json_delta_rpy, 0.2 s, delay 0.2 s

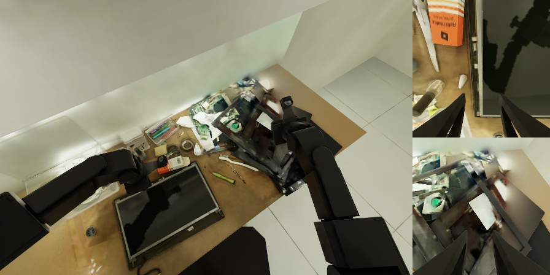R 575 -222 169, 75 5 -66, 21 -96 17, 31. L 397 242 80, 1 0 -100, -89 -45 -1, 42. Base. Camera 217 26 694, 50 0 -86, 0 -100 0

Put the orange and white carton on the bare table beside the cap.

{"right": {"rotation": {"roll": -0.1, "pitch": -0.1, "yaw": 0.1}, "grip": 0.32}, "left": {"position": {"x": 35.1, "y": -22.0, "z": 14.2}, "rotation": {"roll": -0.6, "pitch": -0.5, "yaw": -2.2}, "grip": 0.56}, "base": {"forward": 0.0, "left": 0.0, "turn_left": 0.1}}
